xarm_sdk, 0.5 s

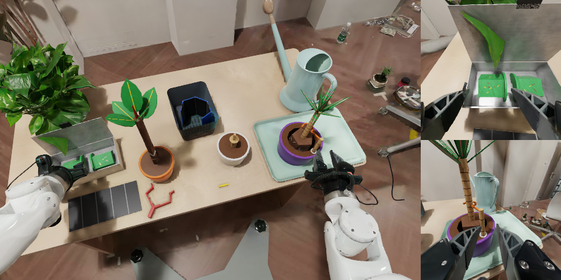R 366 -403 125, 91 -28 -31, -29 -96 -1, 29. L 497 369 74, 66 11 -75, 16 -99 0, 79. Camera 104 0 817, 48 -10 -87, -20 -98 0
right.set_servo_cartesian([366.0, -402.7, 124.8, -177.6, -71.9, -19.4])
right.set_gripper_position(299)
left.set_servo_cartesian([497.0, 369.4, 74.1, 179.9, -41.7, 9.4])
left.set_gripper_position(818)

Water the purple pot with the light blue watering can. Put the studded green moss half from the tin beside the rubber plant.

right.set_servo_cartesian([391.0, -473.8, 141.6, -181.4, -63.4, -6.9])
right.set_gripper_position(314)
left.set_servo_cartesian([498.0, 367.7, 74.1, 179.7, -41.8, 9.5])
left.set_gripper_position(826)
